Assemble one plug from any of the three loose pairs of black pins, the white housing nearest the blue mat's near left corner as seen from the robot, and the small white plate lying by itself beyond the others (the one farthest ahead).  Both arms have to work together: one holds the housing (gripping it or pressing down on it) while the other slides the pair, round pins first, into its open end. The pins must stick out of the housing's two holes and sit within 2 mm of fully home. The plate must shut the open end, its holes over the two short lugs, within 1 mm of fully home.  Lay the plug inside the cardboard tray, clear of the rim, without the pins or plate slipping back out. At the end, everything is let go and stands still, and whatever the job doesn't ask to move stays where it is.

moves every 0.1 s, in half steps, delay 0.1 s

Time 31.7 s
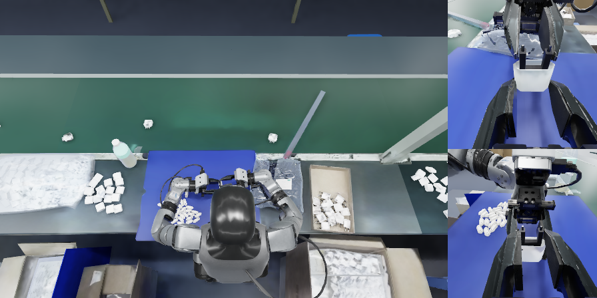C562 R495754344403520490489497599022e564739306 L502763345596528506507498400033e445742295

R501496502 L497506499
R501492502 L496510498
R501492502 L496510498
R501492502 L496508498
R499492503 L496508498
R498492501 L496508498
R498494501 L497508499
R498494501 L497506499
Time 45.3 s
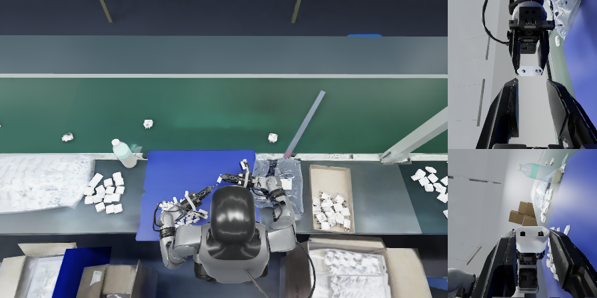C562 R495753351401490512493597523033e558740307 L493755339580490559497598521029e456750273

hold
L507500507
L516498514
L518498517502500499500
L516500514e490498506
L513502513e484494505
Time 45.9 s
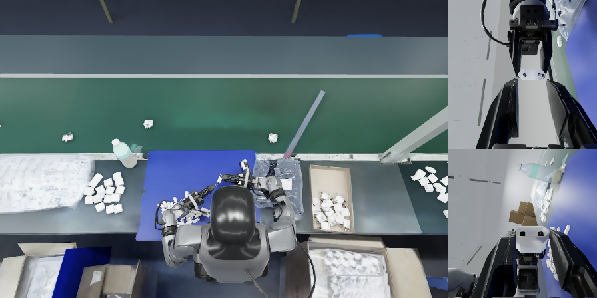C562 R496753351401490512493597523033e558740307 L496754342580489559497598522029e456750274

L510500508
L511500510
L511498510
L512498512
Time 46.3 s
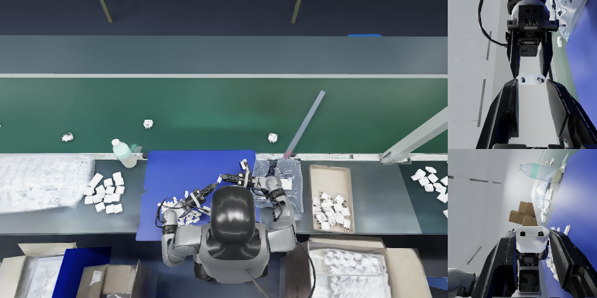C562 R495753351401490512493597523033e558740307 L498754343580489559497598522029e455750275

L507500507e492496503
L502500503e488496500
hold
hold
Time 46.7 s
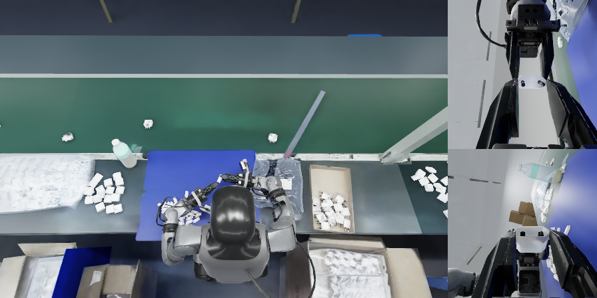C562 R495753351401490512493597523033e558740308 L499754343580489559497598522029e454749276

L501500502500498500481
L501500502501498502481
L499500503501498502488
L498500501501500502489
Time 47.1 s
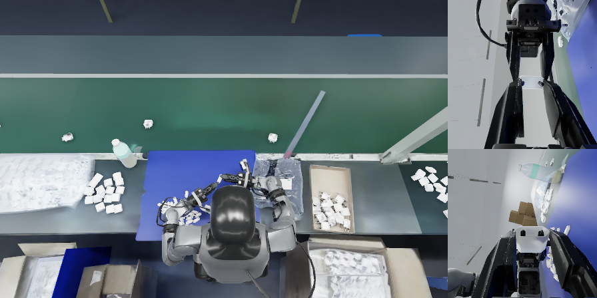C562 R496753351401490512493597523033e558740308 L499754343580489559497598522021e454749276

L498500501501500502489
L498500501501500502489
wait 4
R499500498500500500517
R499500498500500500517
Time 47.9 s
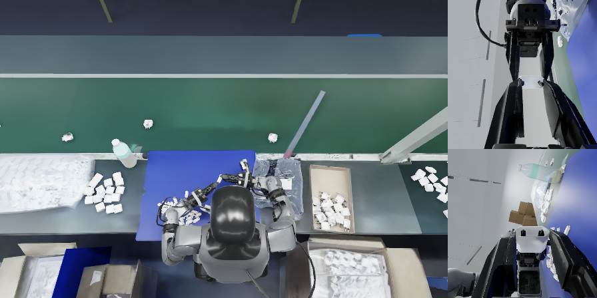C562 R495753351401490512493597523035e558740308 L499754344580489559497598522021e454749276

R500500500501500502514
hold
hold
hold
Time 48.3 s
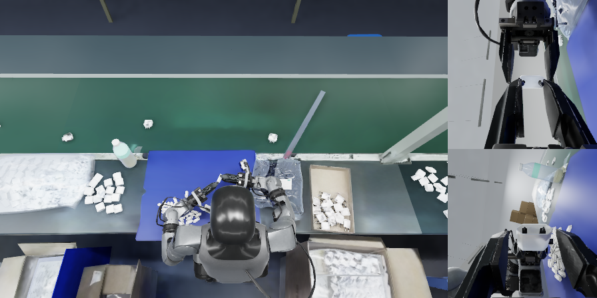C562 R495753351401489511492597523049e558740308 L499754344580489560496597522021e454749276

hold
L497500499
L491500501
L478498502497500499490
L465498505494498499490
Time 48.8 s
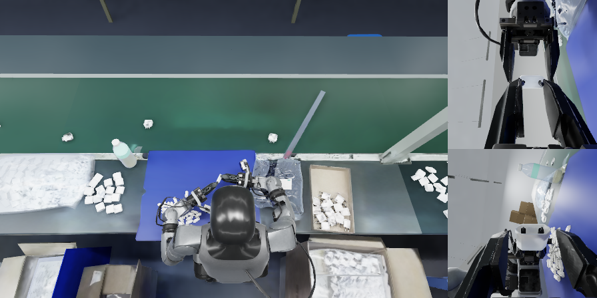C562 R495753351401489512492597523049e558740308 L497754344580491559495597522021e453749276

L462498503482494497490
L464498503471492499490
R496504498507498496500 L468500501461490501490e475484487
R494506494515496493500 L471498499459490502490e474482485
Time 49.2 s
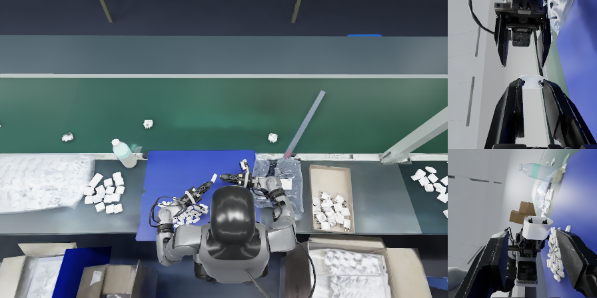C562 R495754351401490511493597524049e558740308 L491755345578502563492599507021e450747275

R489508490527494490500 L473498498456488501490
R488508488535494488500 L474496500458488500490
R487512487539494487500 L471496502456486501490
R487516487539492487500 L471496499456486501490
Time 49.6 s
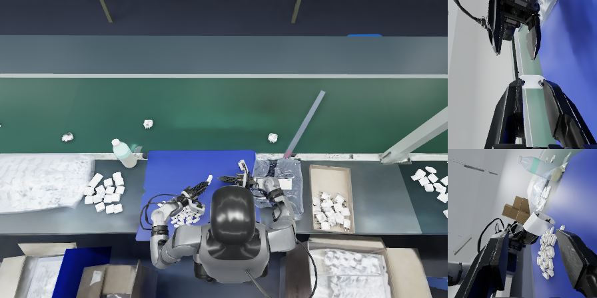C562 R493755350400494506497591540049e558740307 L487757344573522565488597480021e445744273

R486518485538492486500 L473498498455486500490
R486518485538492486500 L473500498454488502490
R486512485539492487500 L472502501454486502490
R487516487538492486500 L471502499454486502490
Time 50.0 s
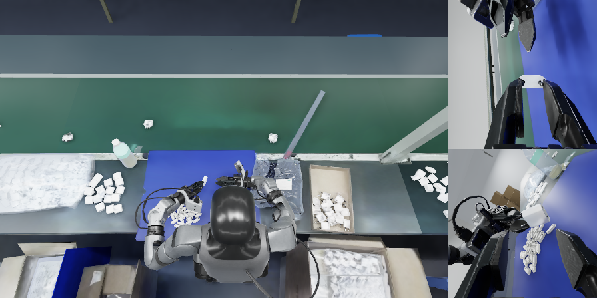C562 R490758347400502500502578562049e558741307 L481757344566544560487586451021e440739273

R486516485538492486500 L473504498453486501490
R487516487539494487500 L472504496453486503490
R489516486539494487500 L473504498453486503490
R487516487539494487500 L470504497453486503490
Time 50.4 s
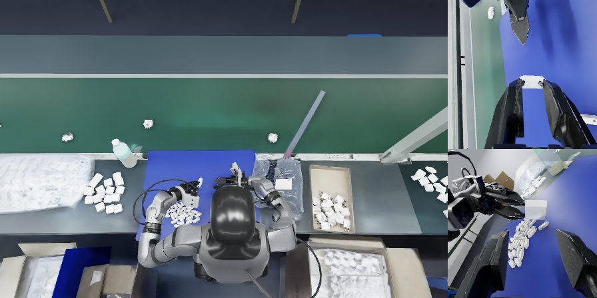C562 R488760345401510497503562578049e558741306 L477759344561562550488569429021e437735275

R487516487538492486500 L470504497453484503490
R487518487538494486500 L470506497454484505490
R487518487538494486500 L470504497454486505490
R488516488541494486500 L467506497454486505490
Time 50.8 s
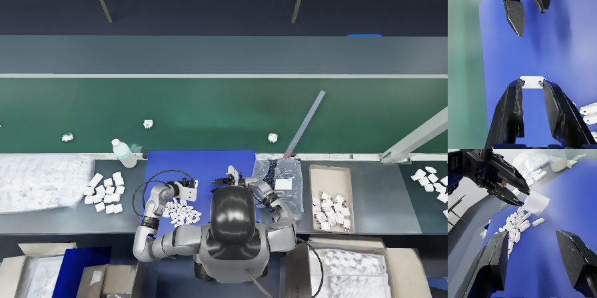C562 R485762342402518495504543590049e558742305 L473759343556575535491547412021e434732281

R488516488541492486500 L465510496452484506490
R487516487539492487500 L464514494452482506490
R488516488537494487500 L462520495454484505490
R489514490533496489500 L460522496460486504490
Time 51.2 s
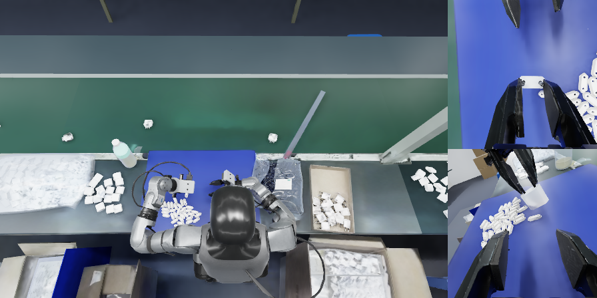C562 R483765340404527495501522597049e558742305 L468762342551584517496522403021e432728287

R492512491527496490500 L464522499467488504490e490470525
R494510494521498492500 L468518498474490504490e489468521
R497506495516498495500 L474514500480490503490
R498506497514498496500 L480512503486490500490
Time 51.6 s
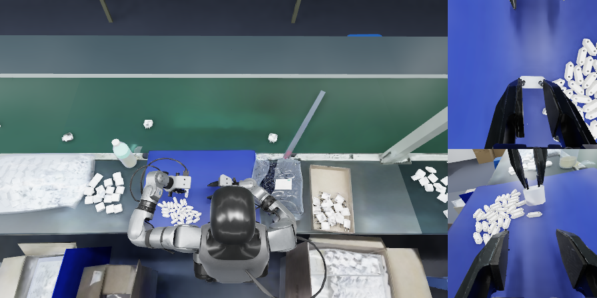C562 R482766339405531496499512599049e558742304 L465766341549587506498508400021e431725291

R498506497514498496500 L479510504487492501490
R498506497512500497500 L480508505488492503490e496482517
R498504497512500497500 L480508505488492503490e496480517
R499504498510500496500 L482506504489494502490
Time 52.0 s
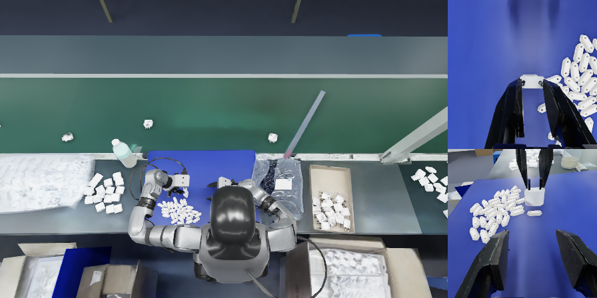C562 R481767338406533496498505600049e558742304 L462768341547588499501499400021e431724293

R499502498506500499500 L489502505494494499490
L490496506
L495494508
L494494509
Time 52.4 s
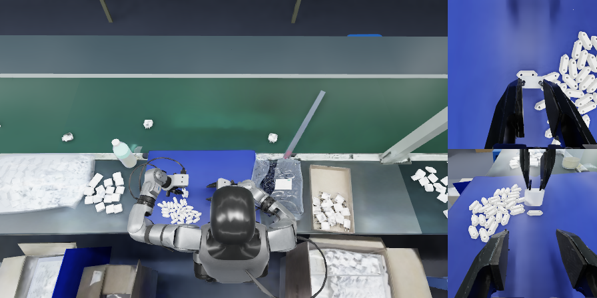C562 R481767338406534497497502600049e558742304 L461769341547588497502496400021e431722294

L494494509
L494492509
L497494507
L498496504
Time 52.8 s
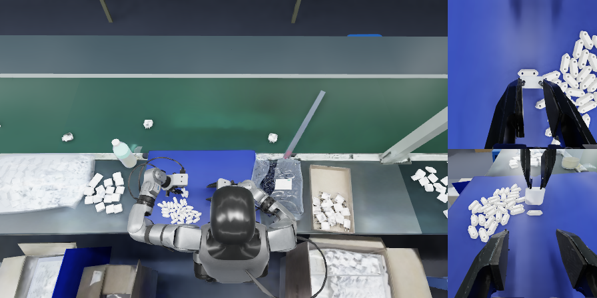C562 R481767338406534497497502600049e558743304 L461768342548588498503497400021e431722294

L498498504
hold
hold
hold
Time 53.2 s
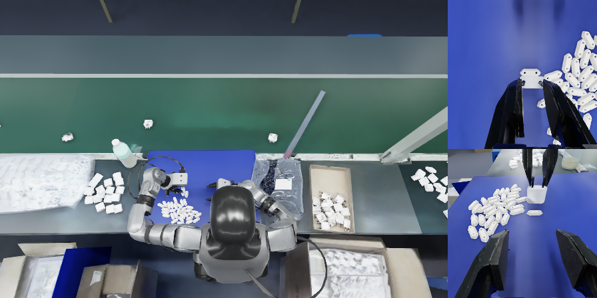C562 R481767338406534497498502600049e558743304 L461768342548588499503497400021e431722294

hold
L505504497502500499490
L511508495505500497490
L516510495507500496490
L518508498509500495490
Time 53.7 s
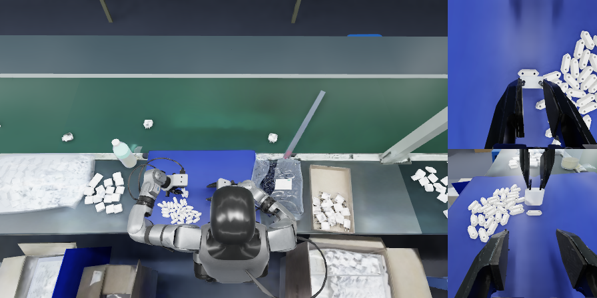C562 R481767338406534497498502600049e558743304 L462770341548588501504499400021e430722293

L514504500507500496490e498494497
L510506501e498492501
L506508499
L506508499
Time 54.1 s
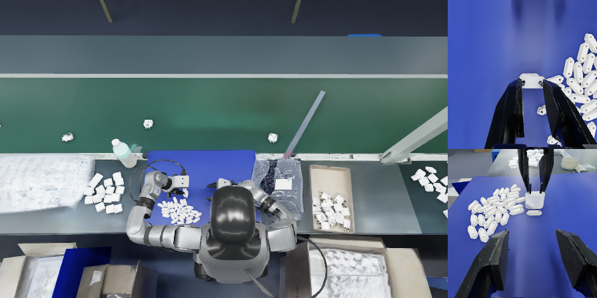C562 R481767338406534497498502600049e558743304 L463770341549587503503501400021e430722292

L503504501
hold
hold
hold
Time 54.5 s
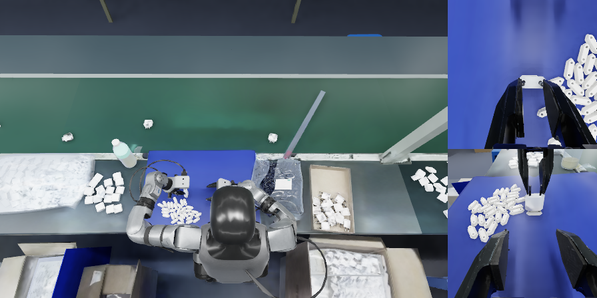C562 R481767338406534497498502600049e558743304 L463771341550587503504501400021e430722292

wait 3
L500504500
L500508500
L501508502
L500506500
L498506501
L500506500
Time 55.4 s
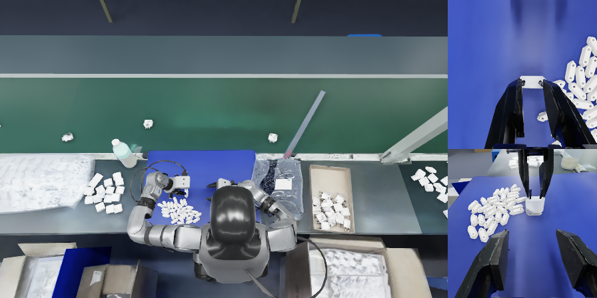C562 R481767338406534497498502600049e558743304 L464772342551586503504501400021e431723293

L497508499
L496506500
L494506499
L492506495
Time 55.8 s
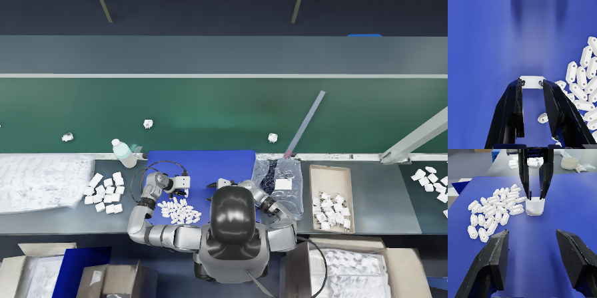C562 R481767338406534497498502600049e558743304 L464772342551586503504501400021e431723293

L493506497
L492506498
L491508496
L489508493
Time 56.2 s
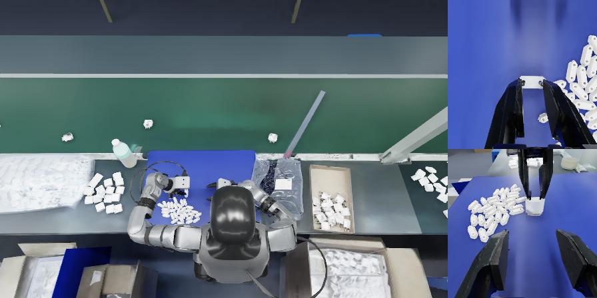C562 R481767338406534497498502600049e558743304 L464772341551586503503501400021e431723292

L490508495
L489508497
L488510496
L489512493
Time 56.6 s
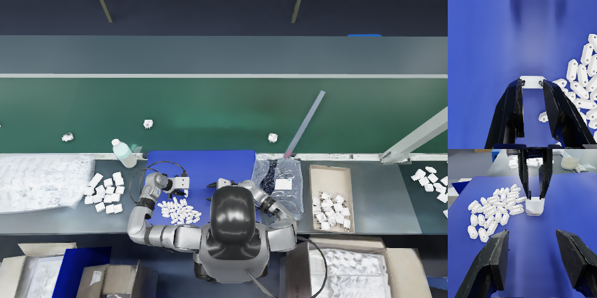C562 R481767338406534497498502600049e558743304 L463773342551586503504502400021e431723292

L491510494
L495506496
L495506496e497492502
L495506496e497492502
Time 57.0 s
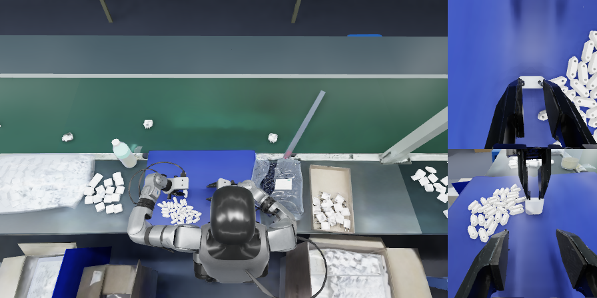C562 R481767338406534497498502600049e558743304 L462773341550586503503502400021e431723292

L495506496
L497504495
L497504495
L497504495
L497504495
L497504495
L497504495
L497504495
L497504495
R501498502505498497500 L498502497
R502496503510496496500 L498500497
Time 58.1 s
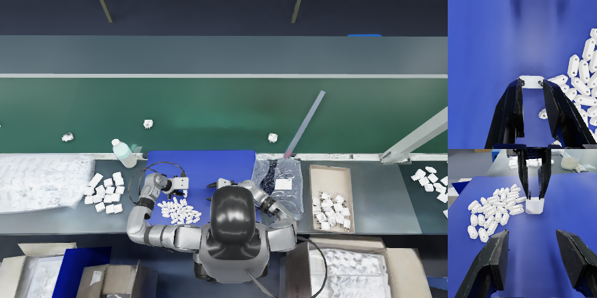C562 R481767338406534497498502600049e558742304 L462773341550586504503503400021e430722292

R503490505522490494500 L498494497
R503486508530484491500 L498490497
R503482508538480489500 L500484500
R503482508539478487500 L507478503501502497490
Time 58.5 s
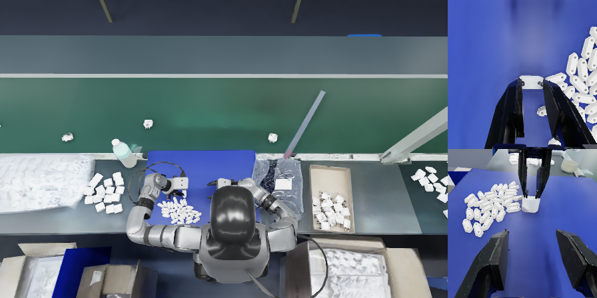C562 R482765340408539497491486599049e559740306 L461773341549587503504501400021e430722292

R505482509540478489500 L514472508501504490490
R505482509540478489500 L519466512502504485490
R505482509540478489500 L527464516502504477490
R505480509539478487500 L531464516502504473490
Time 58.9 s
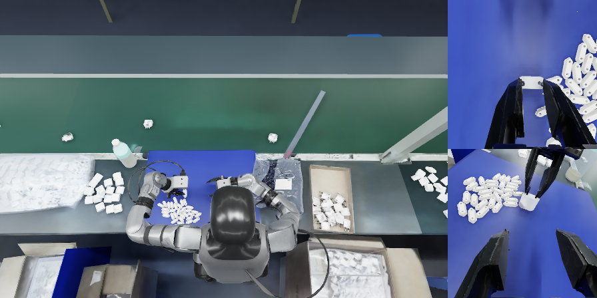C562 R483761341412547495475463589049e561737311 L464769341556583501503498400021e431722293

R506480510539478487500 L535462518503504470490
R507480512542480488500 L534462517504504469490
R507480512542480488500 L534462517504504469490
R507480512542480488500 L534460517504506469490e504500518
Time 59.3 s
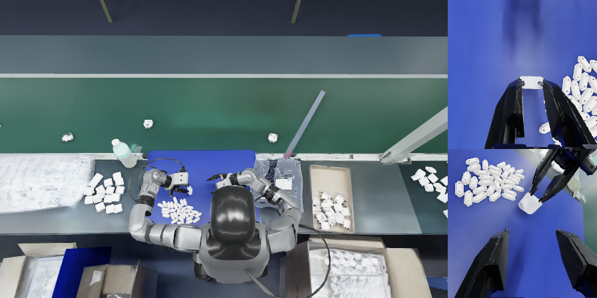C562 R484758342416554496461445574049e562733314 L469764343569573500502498400021e432724295

R506480513540480489500 L535458518504506469490e505496520
R507480515540480489500 L534462514502506468490
R507480515542480488500 L533466512500504469490
R508480516541480486500 L534464514502504468490
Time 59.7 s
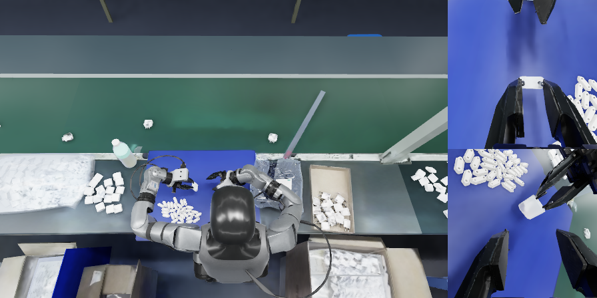C562 R485755344420560499449433554049e562729317 L474759345580560498500497400021e433725298

R507480515541480486500 L533462515503504470490
R508480516542480488500 L534460517504506469490
R508480516539482490500 L531458516505504471490
R508480516534484491500 L526462515505504474490e506494517
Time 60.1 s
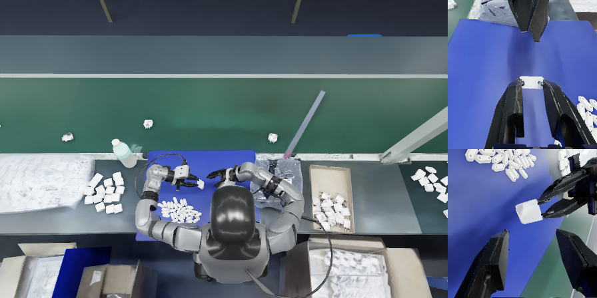C562 R486752345424565504439427531049e563725320 L479755347588547496497496400021e435727301

R505482516528488492500 L522466512505504478490e503490517
R503488512518494496500e498496504 L514476508503504486490
R504484514523492495500e498494504 L520476509503502482490
R505478520531488493500 L526468512504504476490
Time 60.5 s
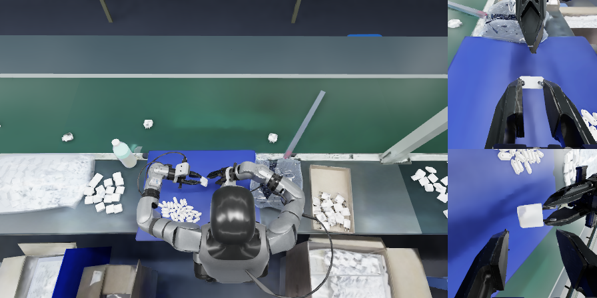C562 R486751346426567507434426516049e563723321 L482752348592539495496496400021e437728303

R506480517526490493500 L522470512503504479490
R505486516515496498500 L510476508504502488490
R502490511 L504482507506500494490
R501490513 L505484504507502496490
